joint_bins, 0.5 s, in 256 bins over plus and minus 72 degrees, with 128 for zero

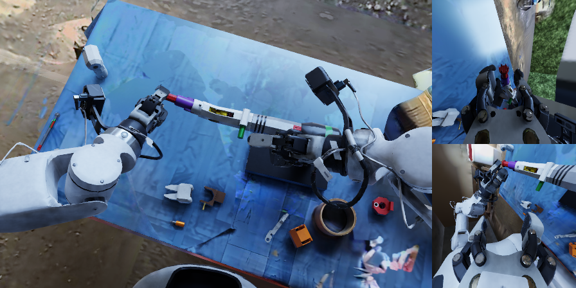R joints 21 -31 -14 -105 64 12 42, 425 -63 292, 14 85 -51, 17 -53 -83, 77. L joints 11 -35 0 -119 -86 18 50, 520 155 196, 86 -17 -49, 41 -34 85, 37. Camera 232 -15 857, 30 5 -95, 17 -98 0

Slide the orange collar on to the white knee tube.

137 127 113 119 89 139 149 120 117 140 139 109 160 157 126 229
